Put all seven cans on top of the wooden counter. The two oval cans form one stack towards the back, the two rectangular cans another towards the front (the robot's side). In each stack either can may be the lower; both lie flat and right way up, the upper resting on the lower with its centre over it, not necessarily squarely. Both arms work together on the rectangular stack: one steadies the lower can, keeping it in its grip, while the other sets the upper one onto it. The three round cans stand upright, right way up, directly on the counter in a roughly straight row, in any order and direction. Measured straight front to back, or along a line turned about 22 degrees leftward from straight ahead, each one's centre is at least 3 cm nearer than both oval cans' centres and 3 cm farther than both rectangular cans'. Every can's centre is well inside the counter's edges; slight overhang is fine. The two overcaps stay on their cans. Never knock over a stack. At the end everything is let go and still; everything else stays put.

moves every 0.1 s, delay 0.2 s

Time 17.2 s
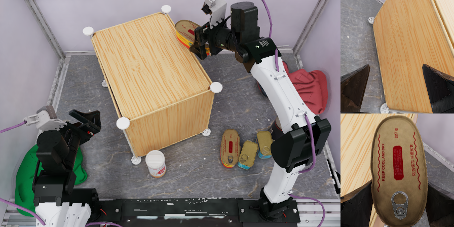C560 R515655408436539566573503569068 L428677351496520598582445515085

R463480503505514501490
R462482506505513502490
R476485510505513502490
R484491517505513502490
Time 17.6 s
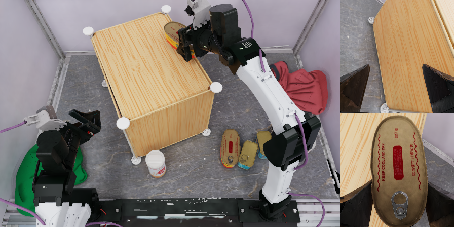C560 R504655406441541569577502564068 L428677351496520598582445515085

R491494521505512502490
R494490521506511502490
R495490519506509503490
R495489515507507503490
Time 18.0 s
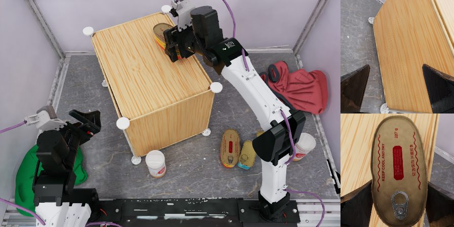C560 R496659409445543571580502561068 L428677351496520598582445515085

R496486513507507504490
R497489514507506504490
R497491514507506504490
R498492512506506503490
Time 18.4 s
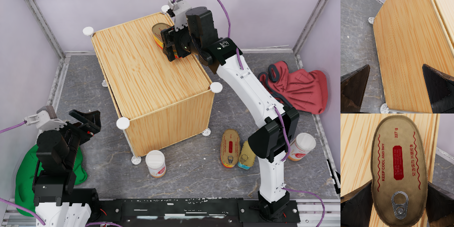C560 R495661411446543572581502559068 L428677351496520598582445515085

R498494511506506503490
R499496511506506503490
R499498511506506503490
R499499510505506502490
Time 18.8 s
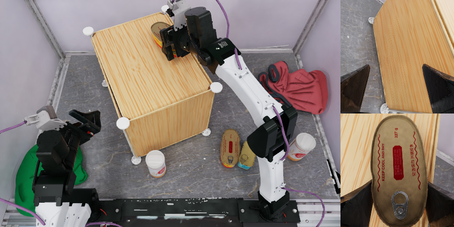C560 R494661413446542573581502559068 L428677351496520598582445515085

R500498508504506502490
R501499506503506501490
R501499506503506501518
R501499506503506501518
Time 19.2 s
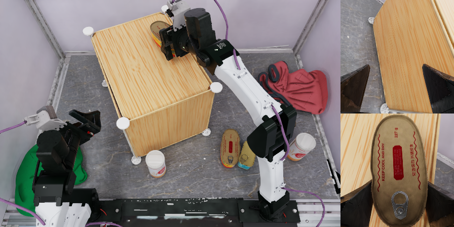C560 R493662414445540574581502559068 L428677351496520598582445515085

R501499506503506501516
R503503504501506500500
R503506503500505499500
R504506501499504499500
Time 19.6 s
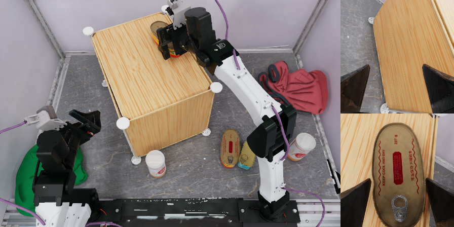C560 R493660415445536576581501558084 L428677351496520598582445515085

R504503500
R503501500
R502499499
R501498498
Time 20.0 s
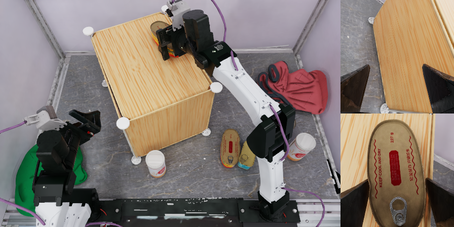C560 R493662416449537578584501555084 L428677351496520598582445515085

R501498498
R501498498
R501498498
R501498498
R501498498
R501498498
R501498498
R501498498
R501498499
R501499499
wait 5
R502495496
R505489493
R508485489
R510482485
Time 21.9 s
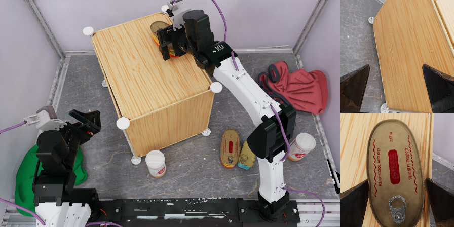C560 R494661415449537578584501554084 L428677351496520598582445515085

R511481484500500500500
R512485483
R513490481498501499500
R514495480496502498500
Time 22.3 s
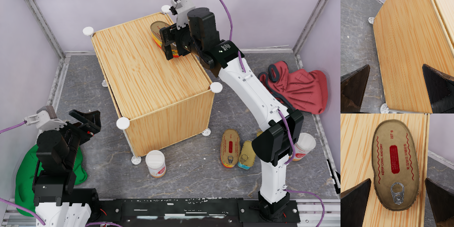C560 R497656411449537578584501554084 L428677351496520598582445515085

R519496473494503498500
R522495468493503498500
R520498471493503498500
R521497470493504498500
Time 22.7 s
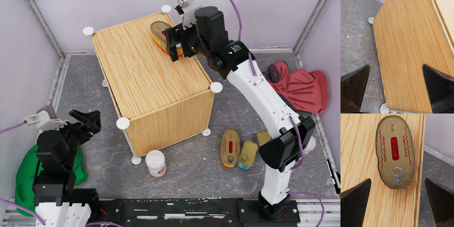C560 R501651404450539577584501554084 L428677351496520598582445515085

R522500470492505498500
R525506467489506496500
R519508475490505496500
R521508474490505496500
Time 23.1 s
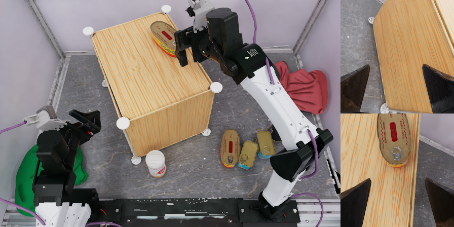C560 R508647394452542577585504552084 L428677351496520598582445515085

R522508472489506496500
R527508467488507496500
R523506474490506497500
R525506474490507497500
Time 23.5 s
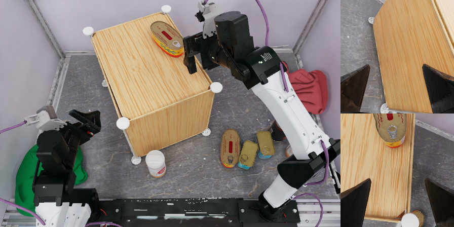C560 R515647385456550575587506548084 L428677351496520598582445515085

R528509475489508496500
R533513473486509495500
R528511479489508496500
R531512480489509496500
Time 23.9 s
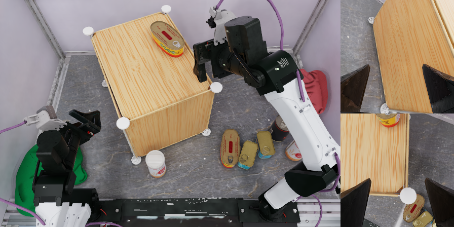C560 R522646375460556572589508544084 L428677351496520598582445515085

R534513481489510496500
R539517479487511496500
R532517484488509496500
R532524486487509495500
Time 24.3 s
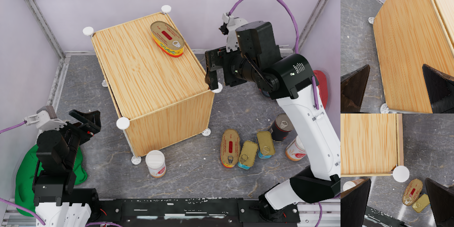C560 R531648367466564569592509537084 L428677351496520598582445515085

R531529488486508495500
R536535488484509495500
R529529491487507496500
R526529492487506497500
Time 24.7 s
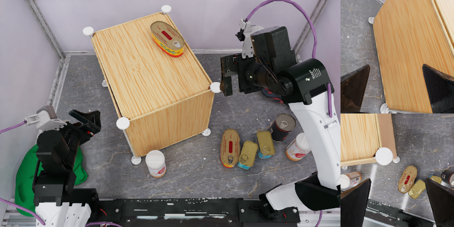C560 R542652362475571566596509527084 L428677351496520598582445515085

R525531494487506497500
R530537494485507496500
R525531497487505496500
R522533498487504496500
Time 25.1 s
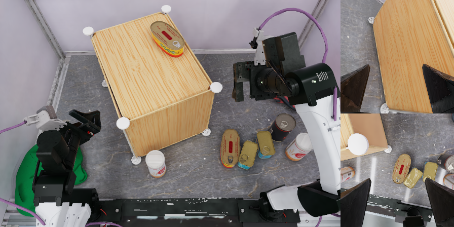C560 R552659359482578560598510517084 L428677351496520598582445515085

R520536498487504496500
R524544498485506496500
R520535501488505497500
R513536504489505497500
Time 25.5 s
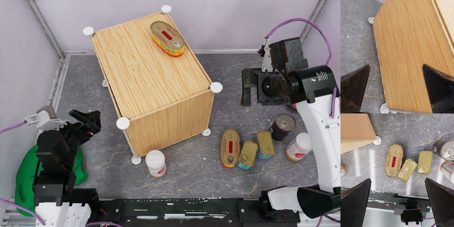C560 R560668357489585552599508507084 L428677351496520598582445515085

R506539506489504497500
R505549506486506497500
R504539507488505498500
R498539509489506498500
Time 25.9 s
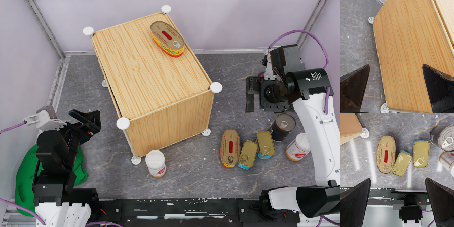C560 R565679355494591542600506501084 L428677351496520598582445515085

R491542511489507497500
R486550509487508497500
R487542508488506497500
R485541509490506497500
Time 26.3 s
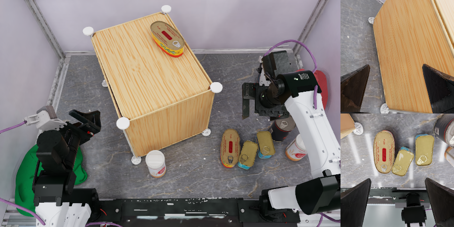C560 R564689355496594533600505496084 L428677351496520598582445515085

R483540509491506497500
R479545508491506497500
R483540507491505497500
R487538508492505497500
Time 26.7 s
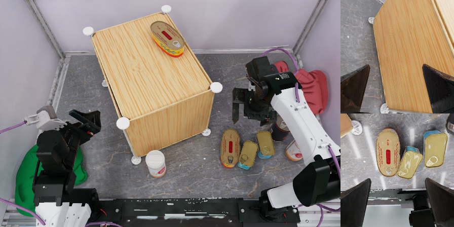C560 R558699355498597525600504492084 L428677351496520598582445515085

R491532509494504497500
R492532508495503497500
R493532505494502497500
R494528504494502497500
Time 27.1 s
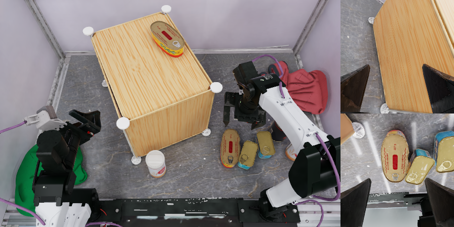C560 R553707357499598521599504489084 L428677351496520598582445515085

R497525504495502497500
R498523504496501497500
R499523502495501496500
R500523502495501496500
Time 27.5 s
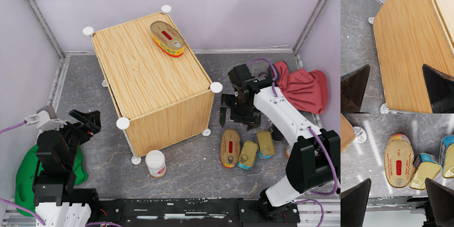C560 R551712358499598519599504487084 L428677351496520598582445515085

R500523502495501496500
R501522501495501496500
R502519500495500496500
R502516500495500496500
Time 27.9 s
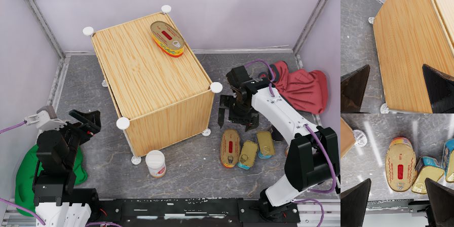C560 R551715359499598519599504487084 L428677351496520598582445515084

R502515498495500496500
R502515498495500496500
R503515497495500496500
R503514497495500496500
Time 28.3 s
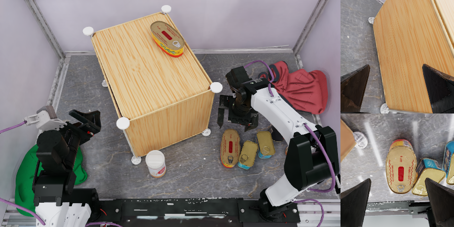C560 R551716359498598520599504487084 L428677351496520598582445515084

R503513497495500496500
R502508498497500497500
R501503499
hold
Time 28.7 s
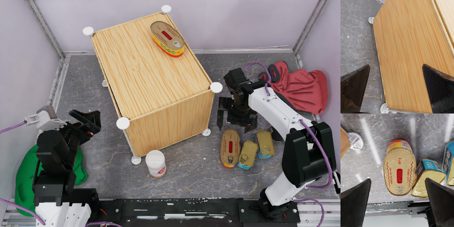C560 R551719359501599516599501487084 L428677351496520598582445515084

hold
hold
hold
hold
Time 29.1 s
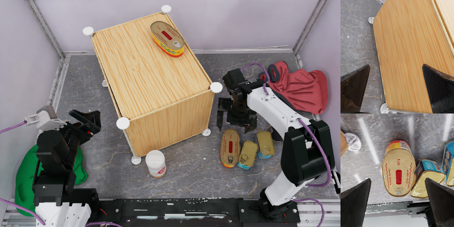C560 R551720359502599515599500487084 L428677351496520598582445515084

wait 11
R501507500
R501516500500501501500
R501523501
R500526505
R498525509502501502500
R498525511503501502500
R498525511
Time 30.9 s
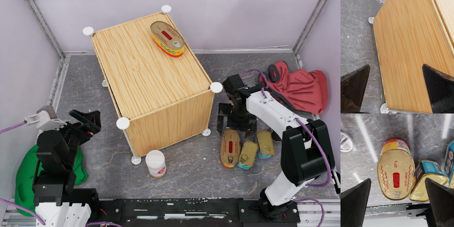C560 R552725356503599513599499487084 L428677351496520598582445515084

R499525509
R498522509
R499520509
R498518509
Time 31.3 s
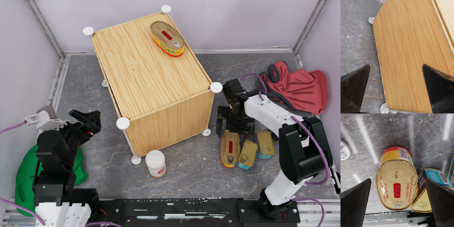C560 R552731357503599514599499487084 L428677351496520598582445515084

R499516508
R499514507
R500512506
R500510506500501501468
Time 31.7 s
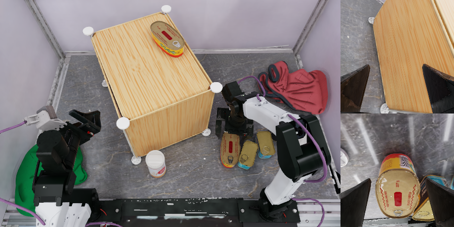C560 R552735358503599515599499487084 L428677351496520598582445515084

R500509505500501501468
R500508504499501501476
R500508504499501500485
R500508504499501500485
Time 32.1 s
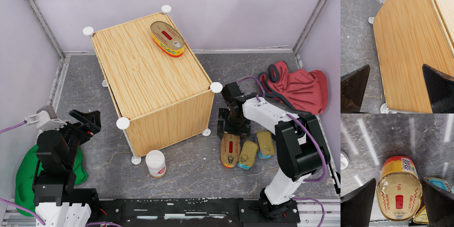C560 R551736358502599516599500487068 L428677351496520598582445515084

R500508504499501500485
R501505516
R502503529
R503502543
R506501555
R508500555503498500490
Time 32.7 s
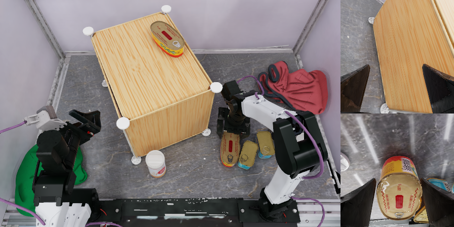C560 R551736360503599513599499486068 L428677351496520598582445515084

R510500554503497500490
R511499552503496500490
R511499547502495500490
R512499548502495500490
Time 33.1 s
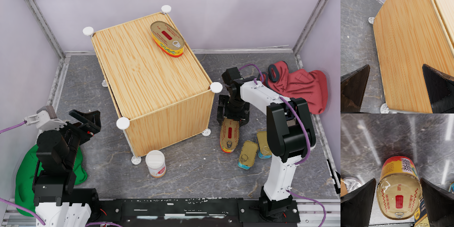C560 R553736375502599513599500484068 L428677351496520598582445515084

R512499548501495500490
R510499538501496500490
R510499537501496500490
R510500534500496500490
